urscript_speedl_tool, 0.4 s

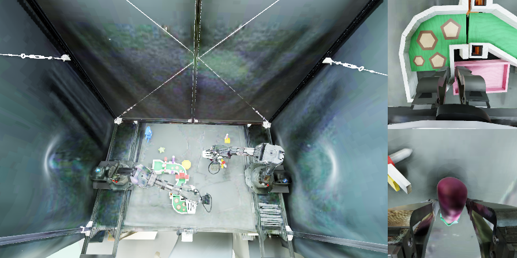R 161 1200 378, 0 100 8, -100 0 1, 32. L -13 1190 82, -21 98 0, 0 0 100, 6. Camera 1226, 2 90 45, 100 -2 0

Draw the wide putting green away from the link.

speedl(in_tool([0.000, 0.000, 0.000, 0.00, 0.00, 0.00]), a=5) # right
rq_move(255) # right
speedl(in_tool([-0.003, -0.068, -0.004, 0.00, 0.00, 0.00]), a=5) # left
rq_move(255) # left
